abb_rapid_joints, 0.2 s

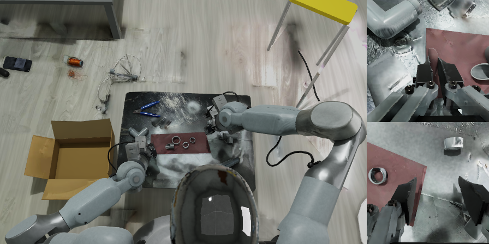R joints 44 64 -106 93 137 -26 25, 517 -83 50, 23 16 -96, 43 -90 -5, 48. L joints 47 -36 19 -116 -87 13 -48, 456 176 20, 65 -15 -75, 3 -98 22, 9. Camera -8 55 1282, 41 -1 -91, 1 -100 2
T_ROB_R: MoveAbsJ [44.0,63.7,-106.0,92.9,136.7,-25.5,24.5], vmax, fine, tool0;
T_ROB_R: g_MoveTo 47.8;
T_ROB_L: MoveAbsJ [47.5,-36.3,18.9,-116.3,-86.7,13.2,-47.7], vmax, fine, tool0;
T_ROB_L: g_MoveTo 8.7;

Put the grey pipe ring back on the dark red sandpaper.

T_ROB_R: MoveAbsJ [44.1,66.1,-106.1,88.0,135.6,-30.2,22.1], vmax, fine, tool0;
T_ROB_R: g_MoveTo 48.2;
T_ROB_L: g_MoveTo 0.0;
